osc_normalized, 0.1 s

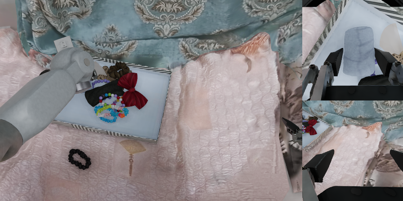R 413 -326 260, 77 22 -59, 28 -96 1, 98. L 682 205 24, 38 6 -92, 23 -97 3, 60. Camera 120 58 1055, 41 -5 -91, -13 -99 0

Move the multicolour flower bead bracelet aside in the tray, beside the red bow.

[0.000, 0.000, 0.000, 0.000, 0.000, 0.000, -1.00, -0.015, 0.002, 0.046, 0.000, 0.000, 0.000, -0.21]
